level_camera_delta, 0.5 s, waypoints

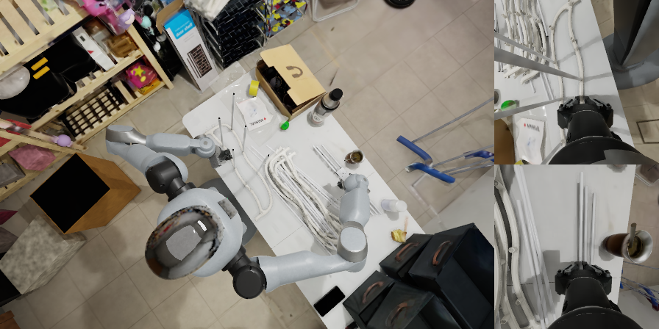R 527 1378 91, 19 97 15, 75 -24 62, 9. L -92 1385 211, 36 93 -3, -87 33 -38, 14. Camera 1401, 0 99 13, 100 0 0

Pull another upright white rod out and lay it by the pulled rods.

R505506501500500499512 L494505498499499501486
